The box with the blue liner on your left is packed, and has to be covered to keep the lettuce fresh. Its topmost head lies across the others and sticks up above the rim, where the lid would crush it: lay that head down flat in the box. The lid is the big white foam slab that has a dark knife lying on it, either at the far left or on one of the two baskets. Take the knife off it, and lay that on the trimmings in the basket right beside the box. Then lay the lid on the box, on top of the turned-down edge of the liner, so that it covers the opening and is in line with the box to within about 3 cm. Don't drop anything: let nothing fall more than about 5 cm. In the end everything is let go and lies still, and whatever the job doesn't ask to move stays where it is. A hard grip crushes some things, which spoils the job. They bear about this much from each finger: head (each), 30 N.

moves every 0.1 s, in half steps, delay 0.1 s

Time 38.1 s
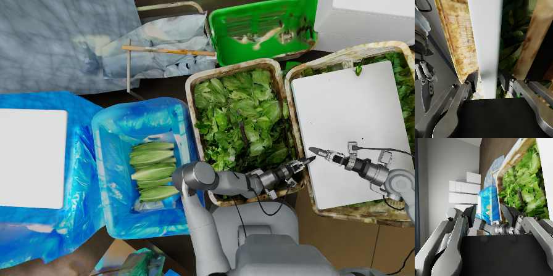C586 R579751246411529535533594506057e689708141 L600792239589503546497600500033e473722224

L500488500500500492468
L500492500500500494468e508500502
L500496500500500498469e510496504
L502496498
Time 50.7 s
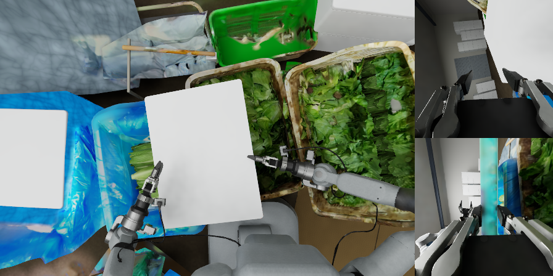C586 R521771237403509521509600501031e663709202 L444744237537519591488598485065e435645139

R429496475 Le497504486
R429496477500498498490
R429498475
R429496475500498496490
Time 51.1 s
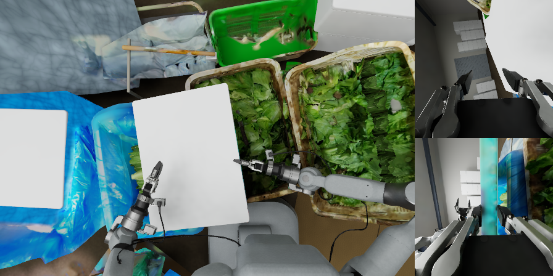C586 R507771233403510521511599502031e656714208 L444744237536519591488598485065e435645137

R429498475e461530526
R431494477500498498490e461536522
R431496477500498498490
R429496479500500496490
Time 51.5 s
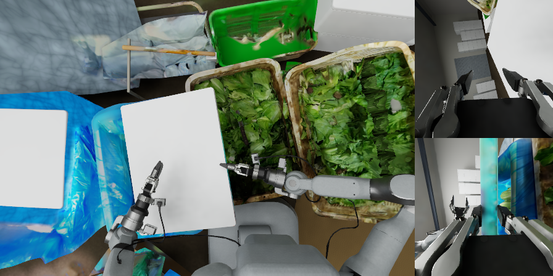C586 R494771229403513520514599502031e647718214 L444744237536519591488598485065e435646137

R431496479
R431496477500498498490e449534520
R431498479e449538516
R431496483500500498490
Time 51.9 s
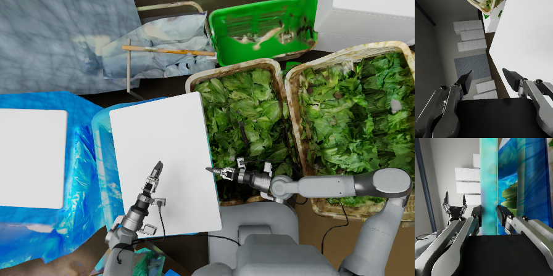C586 R480770225403516520516599502031e636723219 L444744237536519591488598485065e435646137

R431498481500500496490
R431500481502498496490
R431502483502498496490e444538507
R433508487500500496490e444546503
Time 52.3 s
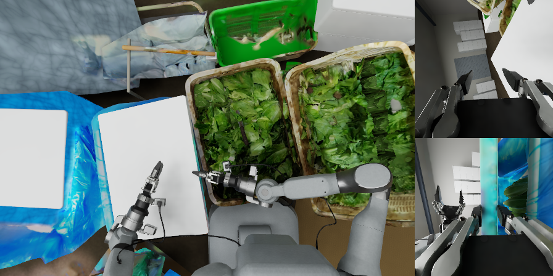C586 R466771221404519519520598503031e624727223 L444744237536519591488598485065e435646137

R435508487500502496490
R458506490
R466506492e472526497
R466514496500500498490e472532495
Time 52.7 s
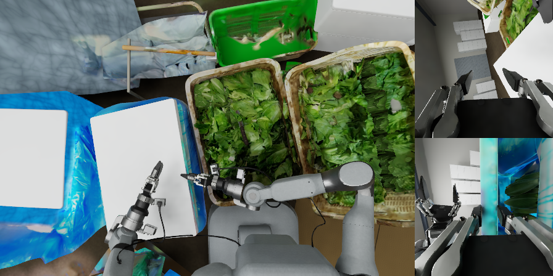C586 R456772219404521520522597503031e614732223 L444744237536519591488598485065e435646137

R462512492
R474506493500500498490
R486512497
R492516498
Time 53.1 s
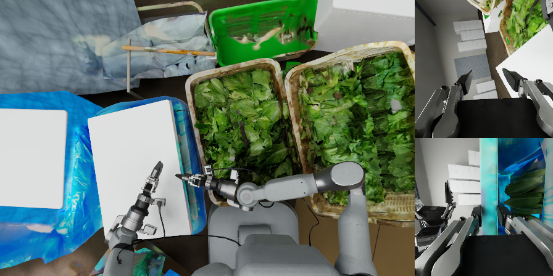C586 R451774218405522520523597503031e610736223 L444744237536519591488598485065e435646137

R494518498
R496520494
R496520494
R494520494
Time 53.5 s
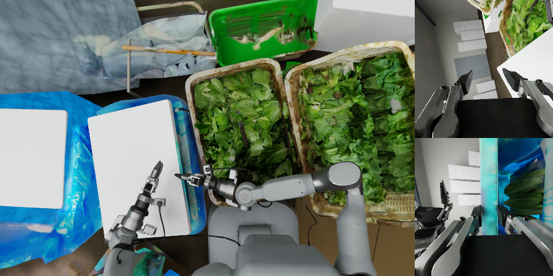C586 R450777219405522520523597503031e609737222 L444744237536519591488598485065e435646137

R494520494
R498516496
R500512496
R502510498
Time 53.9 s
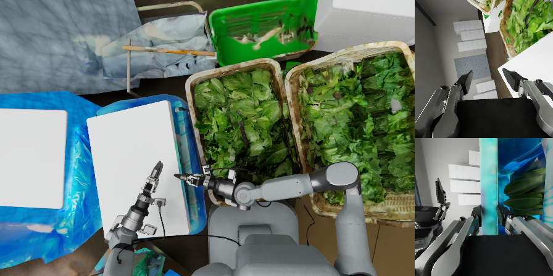C586 R449778218404521520522597503031e607738222 L444744237536519591488598485065e435646137

R502510496
R502510496
R502510496
R500508498
R500506498
R502506500
R502504500
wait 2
R502516500500500496527
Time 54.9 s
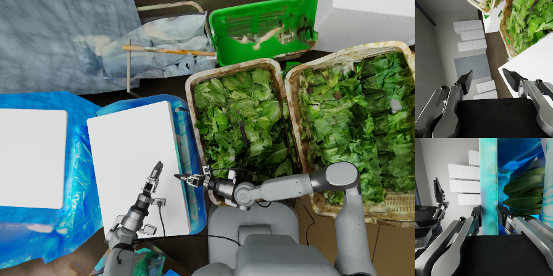C586 R449779218404522520523597503031e607738222 L444744237536519591488598485065e435646137

R502530500502500492527
R502534502504498492523
R498524500504498494508
R498524502504498494500
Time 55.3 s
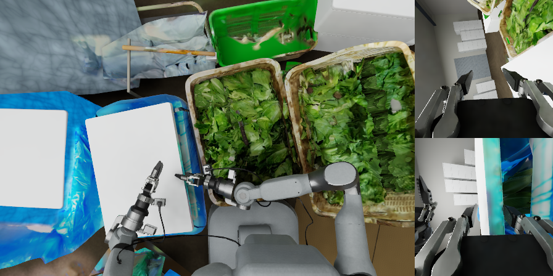C586 R451787218406528520529596503056e606738222 L444744237536519591488598485065e435646137

R496520500504498496500
R498520502
R496522500502498498500
R496522498
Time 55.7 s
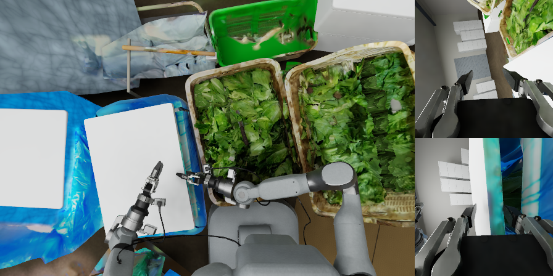C586 R451793218407531520533594504057e604738222 L444744237536519591488598485065e435646137

R496520498
R498520498
R498522500
R498520500
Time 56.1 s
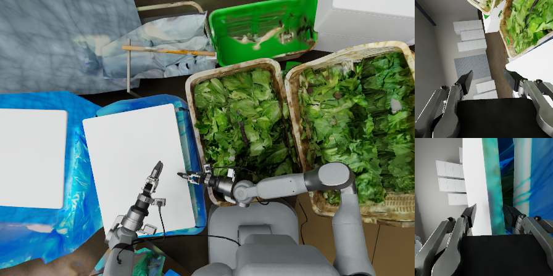C586 R451799218407532519533594504057e602738222 L444744237536519591488598485065e435646137

R498522500
R512514497
R526506495
R542494492
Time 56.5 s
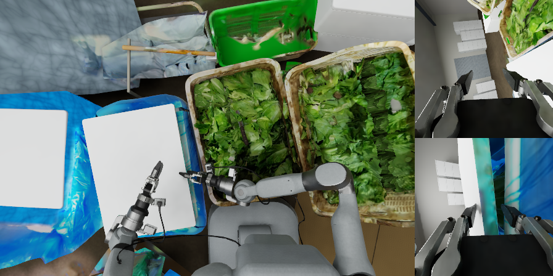C586 R454804218407532520533594504057e603737222 L444744237536519591488598485065e435646137

R551486488
R553472489
R553460487e568496493
R553450487e575494490
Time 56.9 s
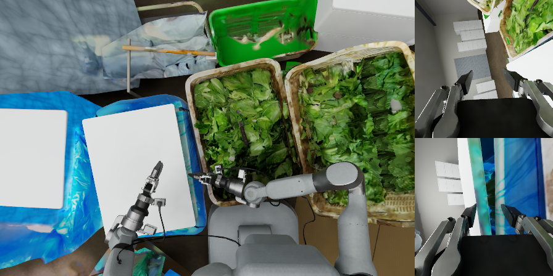C586 R466802216408533520534594505057e613735222 L444744237536519591488598485065e435646137

R551444486
R549438484
R551436488
R528458491
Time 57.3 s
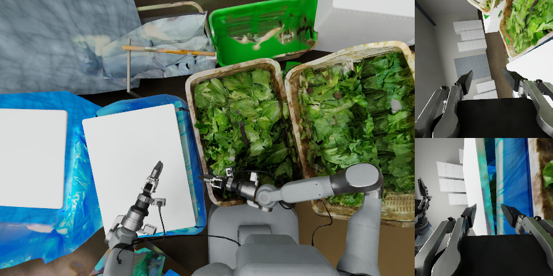C586 R477793214407532520533594504057e625732221 L444744237536519591488598485065e435646137

R506478494
R496488498
R496490500
R496490500
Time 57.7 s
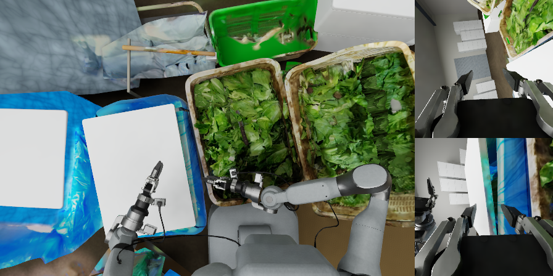C586 R478791213407532519533594504057e628730221 L444744237536519591488598485065e435646137

R498492500
R498492500
R498496500
hold
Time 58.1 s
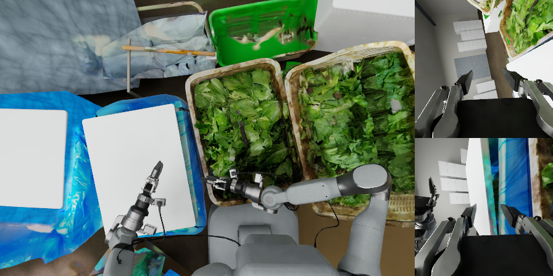C586 R478791213407531519533594505057e628729221 L444744237536519591488598485065e435646137

hold
hold
hold
hold
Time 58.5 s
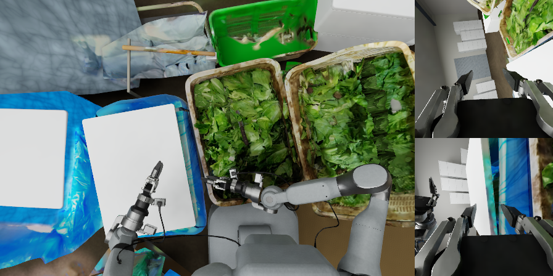C586 R478791213407531519532594505057e628729221 L444744237536519591488598485065e435646137

hold
hold
hold
hold
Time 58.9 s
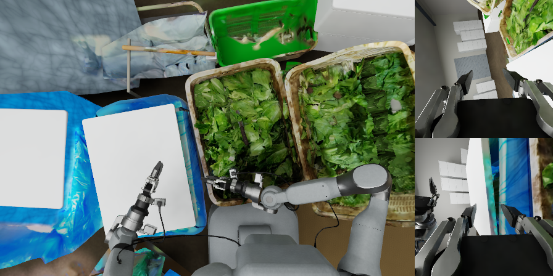C586 R478790213407531519532594505057e628729221 L444744237536519591488598485065e435646137

hold
hold
hold
hold
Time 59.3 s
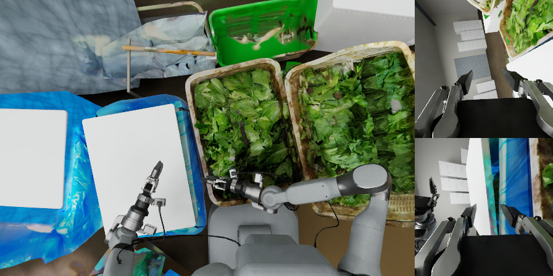C586 R478790213407531519532594505057e628729221 L444744237536519591488598485065e435646137

done
